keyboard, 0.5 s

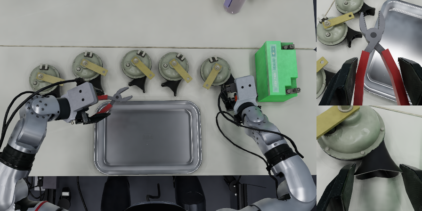R 223 883 216, -16 64 75, 97 -1 22, 54. L -129 761 141, 71 67 22, 33 -5 -94, 51. Camera 915, 1 98 18, 100 -1 0

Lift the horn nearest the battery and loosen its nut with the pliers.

R> a1 x41 L> s1 x3
